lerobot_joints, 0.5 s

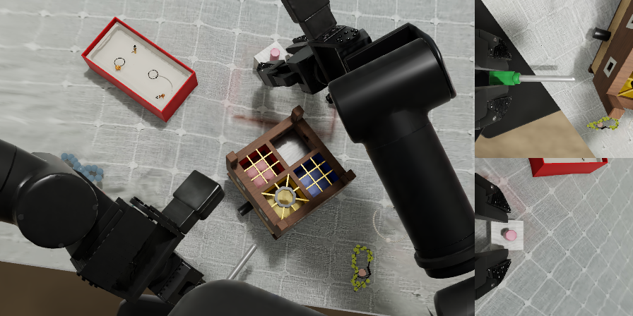R joints -35 -4 34 -83 1 67 25, 553 22 72, 42 42 -81, 71 -71 0, 39. L joints 83 134 34 -131 125 12 21, 147 75 75, -19 -43 -88, -44 -77 47, 20. Camera 154 39 867, 26 4 -97, 14 -99 0
{"right_j1.pos": -34.7, "right_j2.pos": -3.7, "right_j3.pos": 34.4, "right_j4.pos": -83.4, "right_j5.pos": 1.2, "right_j6.pos": 67.4, "right_j7.pos": 25.2, "right_grip.pos": 47, "left_j1.pos": 82.7, "left_j2.pos": 134.0, "left_j3.pos": 34.1, "left_j4.pos": -131.4, "left_j5.pos": 124.6, "left_j6.pos": 12.3, "left_j7.pos": 21.1, "left_grip.pos": 24}

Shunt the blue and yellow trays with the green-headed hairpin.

{"right_j1.pos": -46.3, "right_j2.pos": -20.5, "right_j3.pos": 48.3, "right_j4.pos": -92.4, "right_j5.pos": -6.8, "right_j6.pos": 63.3, "right_j7.pos": 44.6, "right_grip.pos": 48, "left_j1.pos": 82.7, "left_j2.pos": 134.0, "left_j3.pos": 34.1, "left_j4.pos": -131.4, "left_j5.pos": 124.5, "left_j6.pos": 12.3, "left_j7.pos": 21.1, "left_grip.pos": 0}
